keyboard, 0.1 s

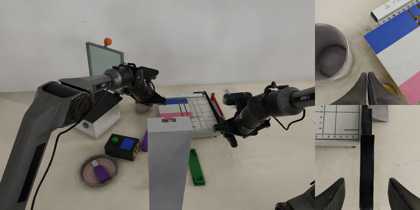R 242 550 556, -4 88 47, 99 0 10, 48. L -27 565 729, 25 84 47, 89 -1 -46, 0. Camera 603, 0 62 79, 100 0 0

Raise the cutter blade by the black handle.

R> f10 w2 k2 L> d1 f5 w1
